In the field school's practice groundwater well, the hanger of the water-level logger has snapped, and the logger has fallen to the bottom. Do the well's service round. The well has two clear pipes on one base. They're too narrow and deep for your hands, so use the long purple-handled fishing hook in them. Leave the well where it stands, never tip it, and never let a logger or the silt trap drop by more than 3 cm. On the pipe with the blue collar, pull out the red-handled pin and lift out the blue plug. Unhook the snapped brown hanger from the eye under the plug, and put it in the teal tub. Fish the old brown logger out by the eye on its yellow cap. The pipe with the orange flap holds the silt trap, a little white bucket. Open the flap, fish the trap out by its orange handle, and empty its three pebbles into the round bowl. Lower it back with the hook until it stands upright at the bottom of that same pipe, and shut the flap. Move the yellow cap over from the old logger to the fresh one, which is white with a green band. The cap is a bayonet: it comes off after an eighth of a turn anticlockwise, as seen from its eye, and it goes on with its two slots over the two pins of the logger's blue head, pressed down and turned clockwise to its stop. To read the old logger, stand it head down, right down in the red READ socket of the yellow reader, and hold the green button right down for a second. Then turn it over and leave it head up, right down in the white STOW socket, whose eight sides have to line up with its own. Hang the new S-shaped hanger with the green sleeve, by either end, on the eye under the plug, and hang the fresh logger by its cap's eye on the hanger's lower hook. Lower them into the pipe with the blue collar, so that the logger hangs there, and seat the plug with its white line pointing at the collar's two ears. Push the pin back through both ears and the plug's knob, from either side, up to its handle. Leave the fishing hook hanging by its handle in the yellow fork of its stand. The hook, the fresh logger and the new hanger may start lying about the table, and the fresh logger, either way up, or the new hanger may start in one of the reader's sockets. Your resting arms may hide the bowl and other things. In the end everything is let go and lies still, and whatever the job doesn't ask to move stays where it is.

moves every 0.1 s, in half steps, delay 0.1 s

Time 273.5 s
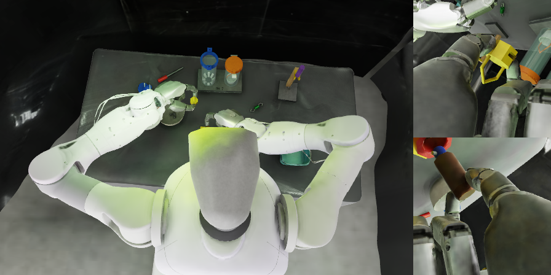C573 R507797349442581496508501400020e607717313 L492769366561579495505503600024e397723292

R500516498500516502490
R498524500500510502490
R498530498e482508511
R500530498e482506511
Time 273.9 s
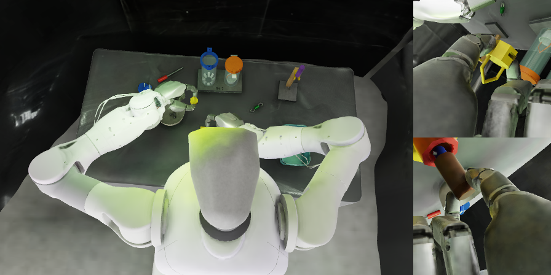C573 R507802349441581501500501400020e605720313 L492769366561579495505502600024e397723292

R498528500
R500524500
R500518500
R500508500
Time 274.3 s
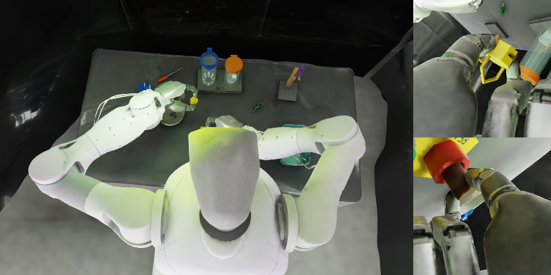C573 R507807349441581501500501400020e603722314 L492769366561579495505502600024e397723292

hold
hold
hold
R498500500500500500514
R498500500500500500508
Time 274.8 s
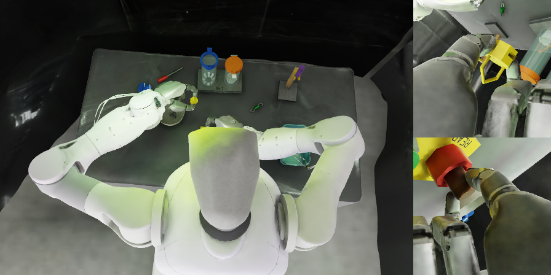C573 R507808349441581501500501400020e603723315 L492769366561579495505502600024e397723292

R500500500500500500518
R500500500500500500512
R510488500500500500506 L512506495502500502490
R518474499 L524514491
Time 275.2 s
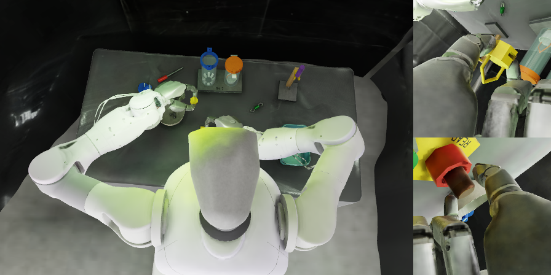C573 R507807349441581501500501400035e603722314 L493769366561579495505502600024e397724292

R532466502496498494500 L551530476504498502490
R542462504494496490500 L572542465
R565476517487494475495 L584548454498502496490
R585494526480492459495 L590550450496504492490
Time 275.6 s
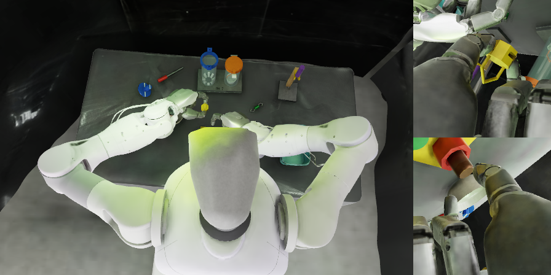C573 R515800350447584496502497400035e609714311 L504776360560580498504500600024e401728297

R603482529490496464494e523428479 L592554452494504492490
R618468530503500474500e538432460 L592556456494504492490
R612502533509504476500 L586552456498502500490
R602538535513508475500 L580548454500498506490
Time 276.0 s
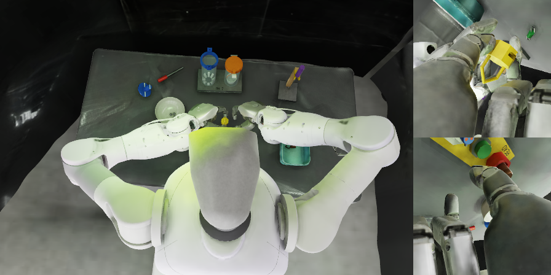C573 R538797356469595492502492400028e615701306 L523788351564577494506503600024e411738304

R574546535513508479500 L555544467502498506490
R550544538513508483500 L533542480e533518516
R531530529511506487500 L514534491e518510509
R519514517508504492500 L504524498
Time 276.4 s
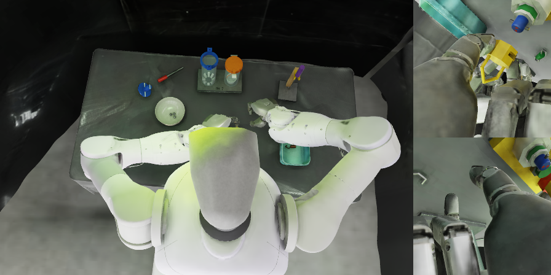C573 R554806364484599504496503400028e615702307 L534798345561579496505502600024e420745308

R506504510 L500514500
R500502502e492494506
Re494494504
hold
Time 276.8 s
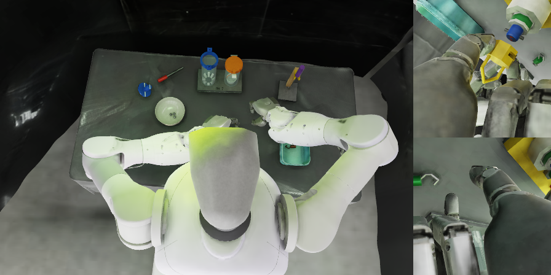C573 R555807366486599505495505400028e613702308 L534800345561579495505502600024e421746308

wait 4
L502502498
L502506498500498502490
L500508500
L500508500
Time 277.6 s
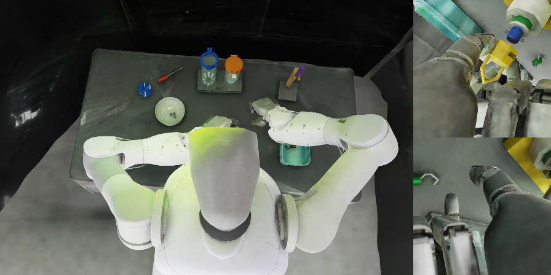C573 R555807366486599505495505400028e613702308 L534801345561579496504502600024e421746308

L500508500
L500504500
L500504500
L500506500
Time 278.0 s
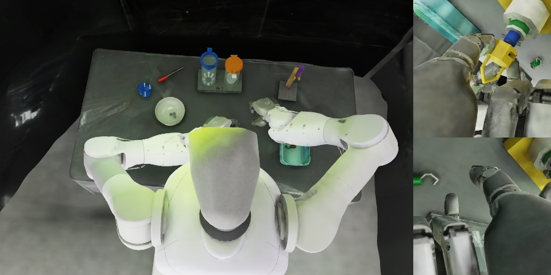C573 R555807366486599505495505400028e613702308 L534802345561579496504502600024e421747308

L500508498
L500508498
L500508500
L500508500
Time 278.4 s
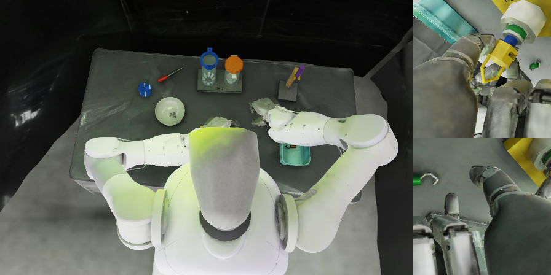C573 R555807366486599505495505400028e613702308 L534803345561579496504502600024e422747308

L500506500
L500506500
L500506500e500512490
L500508500e500514490
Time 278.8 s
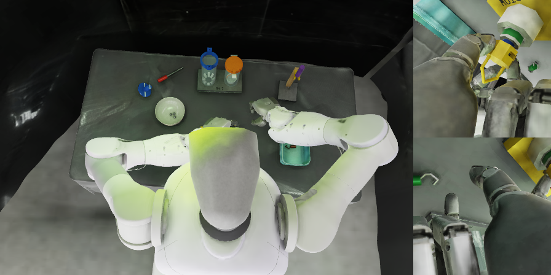C573 R555807366486599505495505400028e613702308 L534805345561579496504501600024e422748308

L500510498
L500506498
hold
hold
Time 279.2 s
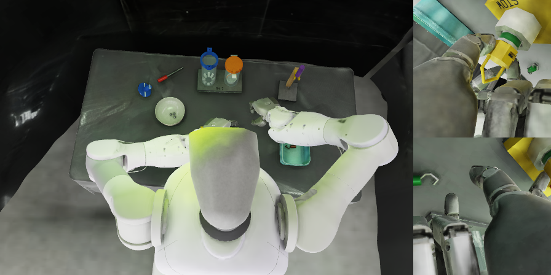C573 R555807366486599505495505400028e613702308 L534806345561579496504502600024e422748307

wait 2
L500502500500516502490
L500502500500532502490
L498500502500546500490
L498500502498556500490
L498500502498560500490
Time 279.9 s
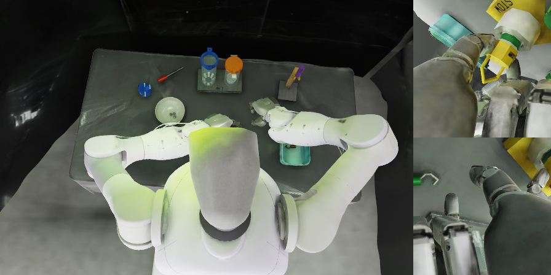C573 R555807366486599505495505400028e613702308 L534806345557579480532501595024e423745310

L498500502500564500490
L500500500500562500490
L502500500500560502490
L502500500500548502490
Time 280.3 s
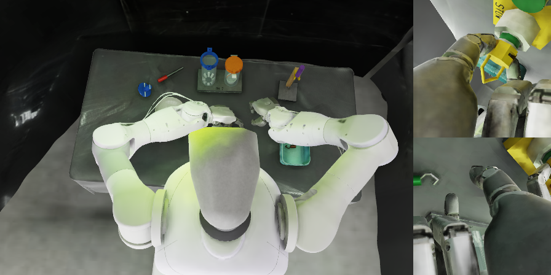C573 R555807366486599505495505400028e613702308 L533806346539579453575502566024e431741318

L502500500500538500490
L502502500500522500490
hold
hold
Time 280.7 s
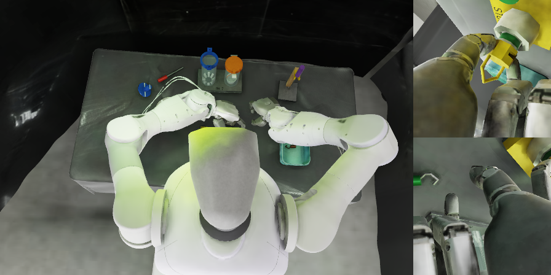C573 R555807366486599505495505400028e613702308 L534806346531579447586502552024e439740322

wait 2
L498496500502496500490
L498492500502492500490
L498490500500492500490
L498488500500492500490
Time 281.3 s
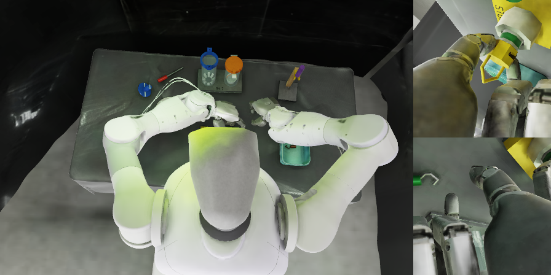C573 R555807366486599505495505400028e613702308 L534805346532579448584501554024e437739321

L498494502
L500498502
hold
hold
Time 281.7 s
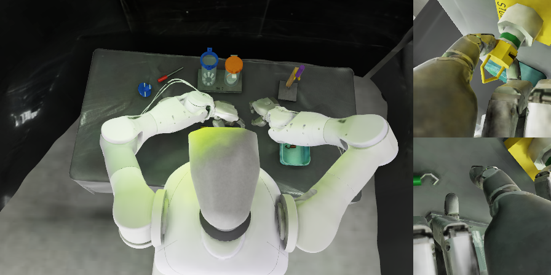C573 R555807366486599505495505400028e613702308 L533804346533579449582501557024e435739321

hold
R502500506500492496500 L500486502500498500490
R503500514498486492500 L500474500
R505502530493470482500 L498466502500496500490
R508502542489454475500 L500462502
R508500550489448473500 L498454504500494500490
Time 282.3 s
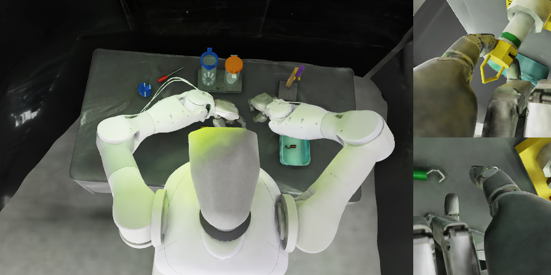C573 R556807372498600498518498402028e607700312 L534797345534579450581502558024e432736320

R508502550489446471500 L496446508500490500490
R506502540489456475500 L481462529498468500490
R503504530491464478500 L470480547496446498490
R503504520495476486500 L459498562496438500490
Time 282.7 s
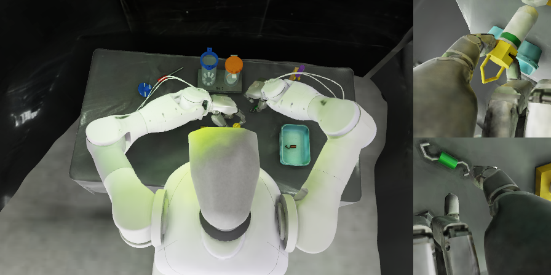C573 R558808380517598493546486412028e597699318 L531789350543579456569502572024e426734318

R501502512498486492500 L453506572498434502490
R502500506498494496500 L452506576500432502490
L452502576500434502490e475496481
L457500566500444500490e486494491
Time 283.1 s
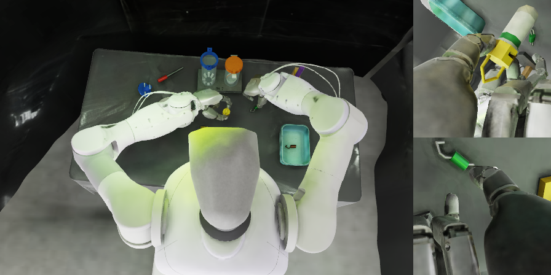C573 R558808383523597493553482417028e592700320 L521790367559579485520504598024e417735311

L463500558500452500490
L476502539500466502490
L487500523500480500490
L494500510500492500490
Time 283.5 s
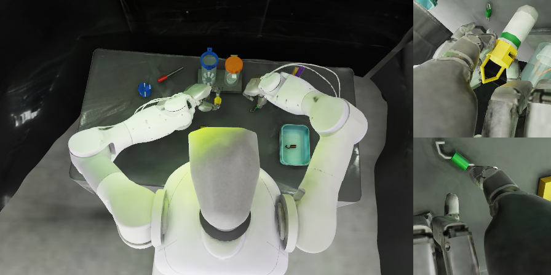C573 R558808383523597493553482417028e592700320 L515790376561579501493503600024e415735310

hold
hold
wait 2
R504512498
R506524498
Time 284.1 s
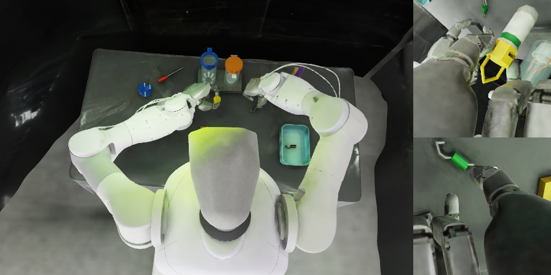C573 R558809383523597493553482417028e592701321 L515790376561580502493504600024e415735310

R510538496500502498495
R512546495500502498495
R508536496
R504522498
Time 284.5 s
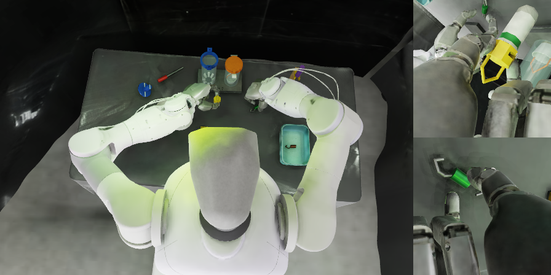C573 R560817382523597492552481417023e592705321 L515790376561580502493504600024e415735310

R502512500502500500488
R500506500502500500488
R500504500500500500486
R500504500500500500490
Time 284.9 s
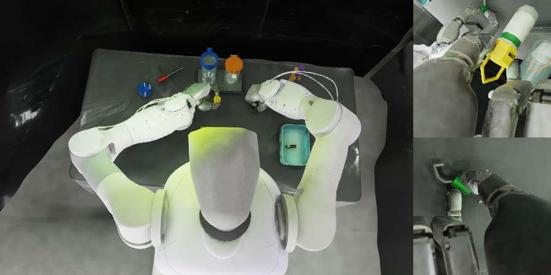C573 R561818382523597493551481416009e591707321 L515790376561580502493504600024e415735310

R500502500500500500494
R500502500500500500494
R500502500500500500494
hold
R500502498500500500514
hold
R500504498
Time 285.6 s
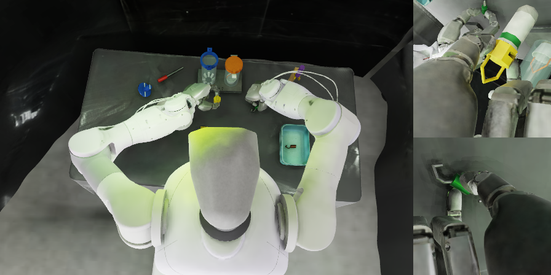C573 R561819382523597493551481416013e591707321 L515790376561580502493504600024e415735310

R500504500500500500493
R500504500500500500491
R500504500500500500495
R500502500500500500490
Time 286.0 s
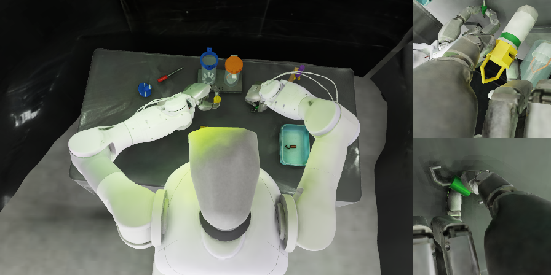C573 R561819382523597492551481416011e591708321 L515790376561580502493504600024e415735310

R500504500500500500490
R500504498500500500491
R500504498500500500492
R500502498500500500492
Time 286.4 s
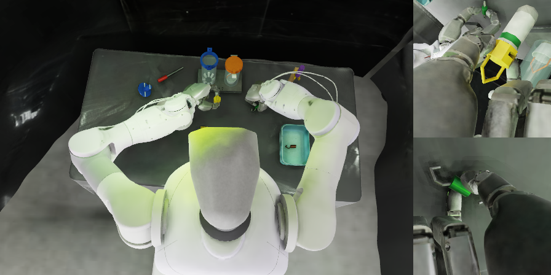C573 R561819382523597493551482416010e592707321 L515790376561580502493504600024e415735310

R500502498
R500504496
R500504496
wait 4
R500488498
R500472498
R490458500501508514492
R478456499499516528492
R464452498500528546492
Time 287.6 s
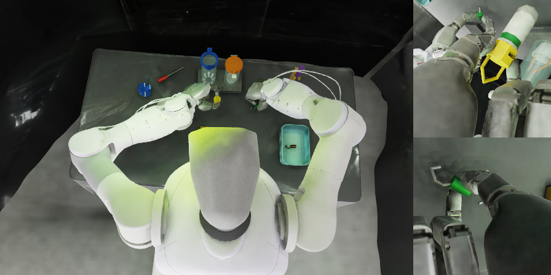C573 R558812381513599491548486413010e597705319 L515790376561580502493504600024e415735310

R452450496501536562492
R450448498501540566492
R448450496501542568492
R448450496501542570492
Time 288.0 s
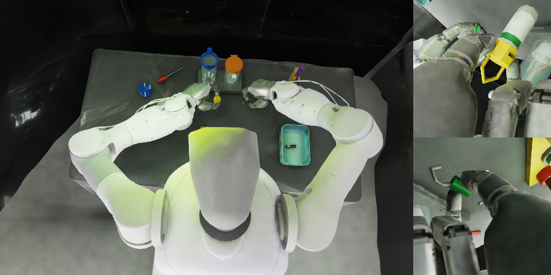C573 R546801380461592496522505403010e609709312 L515790376561580502493504600024e415735310

R450450496499540568492
R448450496499540568492
R446450495499542568492
R448454492499540566492
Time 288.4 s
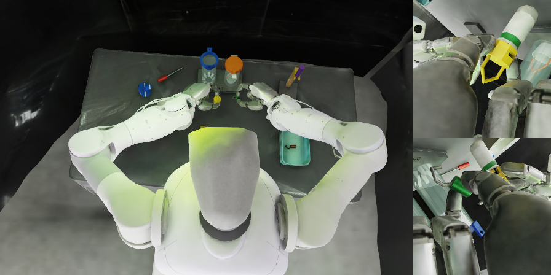C573 R535791380425565512491508401010e615718306 L515790376561580502493504600024e415735310

R448456492501538564492
R458464494500530552492
R466472496500524542492
R478482497499516528492
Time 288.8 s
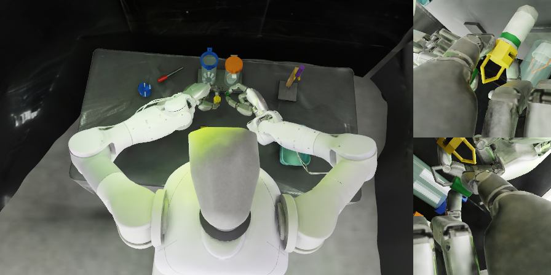C573 R524781379410524537462497408010e615732302 L515790376561580502493504600024e415735310

R484490497499508516492
R494494500500504506492e499524488
Re501516488
hold
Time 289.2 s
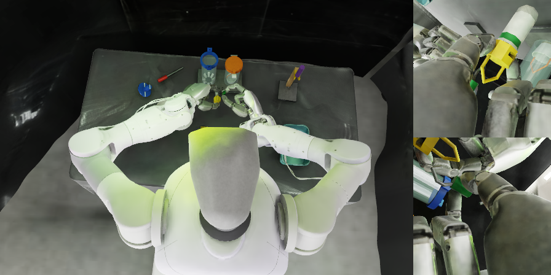C573 R522780379410518540459494409010e614737300 L515790376561580502493504600024e415735310

hold
hold
hold
hold
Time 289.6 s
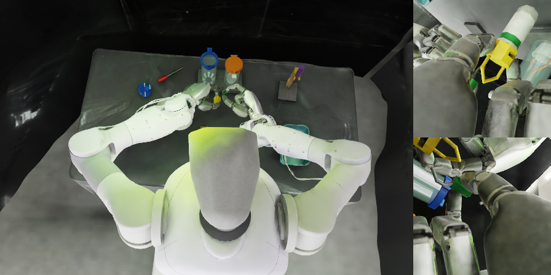C573 R522780379410518540459494409010e614738300 L515790376561580502493504600024e415735310

hold
R490498498500502502492
R482496499502504502492
R478498497
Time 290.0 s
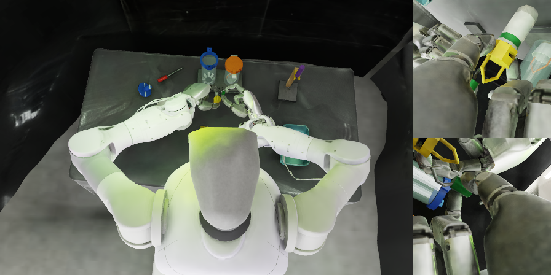C573 R521779379410518541458494410010e613738300 L515790376561580502493504600024e415735310

R476500495
R480496497e494518494
R486492497e498518490
R494492496
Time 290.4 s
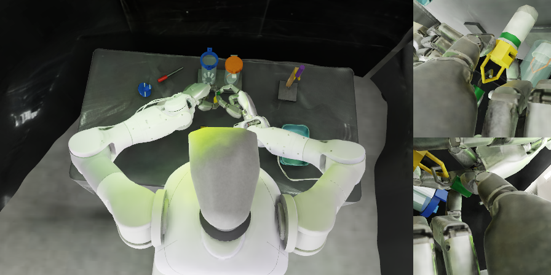C573 R516778378411517541457494410010e611740301 L515790376561580502493504600024e415735310

R498486500
R502490502
hold
hold
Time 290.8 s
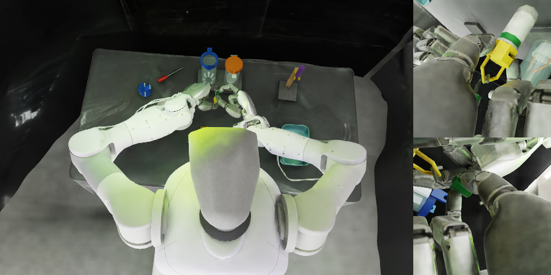C573 R516777378411517541457494410010e611740300 L515790376561580502493503600024e415735310

hold
L500500500500500500514
L500500500500500500509
L500500500500500500521
L500500500500500500514
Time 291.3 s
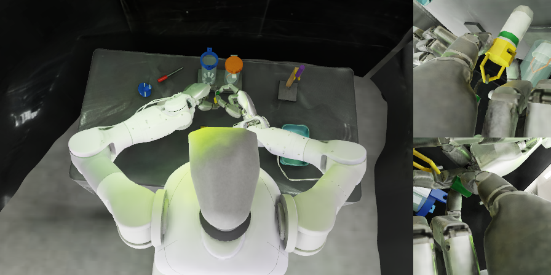C573 R516777378411517541457494410010e611740300 L515790376561580502493503600032e415735310

Re501518486 L492488500500500500507
Re501522482 L484478499
R500490506498496500492 L464464500
R497474512500494500492 L446454501502498502500
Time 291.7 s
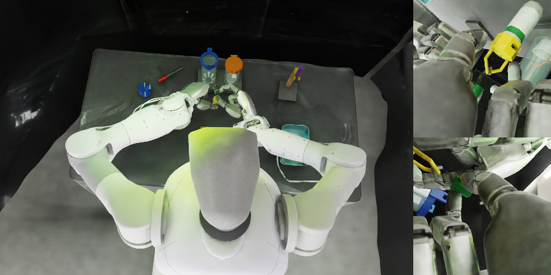C573 R515776378410517540459494409010e612741299 L511786376561580501493504600041e412733308

R497456520500492500492 L418488506508492510500
R495444524500490500492 L400526509515486515500
R497438526502490500492e508488500 L389540513521480515500
R495438526500488500492e506490500 L385540517527478515500e466484460
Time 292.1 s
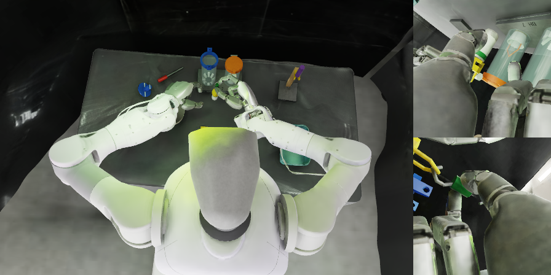C573 R514764383407516534465494406010e613737301 L492787378552584516484491598041e404729300

R497440526500488498492 L383534526535480512495e472488463
R497440528502490498492 L383524534540482508495
R497440528502490498492 L383528534536480504500
R497440526500488498492 L386528535530478501500
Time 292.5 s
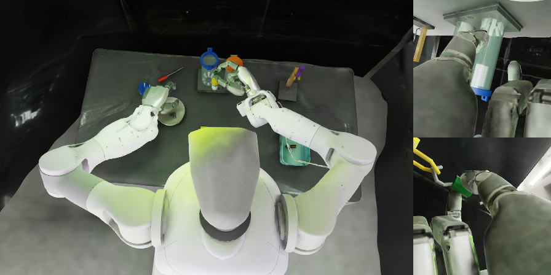C573 R513753388405517526473494404010e613733303 L470793384543579543472466590039e399728294

R497446528500488500492 L396530535524474499500
R496450532502490500492 L403534533518470497500
R494460536502488498492 L427532525510470498500
R494470542500488498492 L441530519506470496500
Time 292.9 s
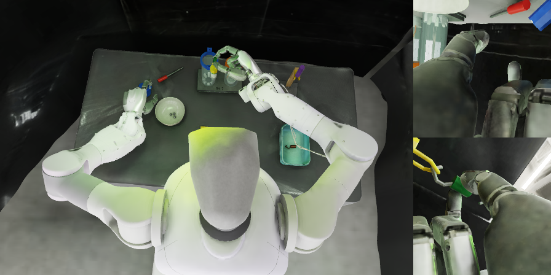C573 R512740395403516516483495402010e610728308 L446801391531570565452452574038e400733292

R492484550500488498492 L465520514504480496500
R491496557502488498492 L480514507502486498500e506528490
R489504559500488498492 L490506504500492500500e501526484
R487510559498486498492 L498508496
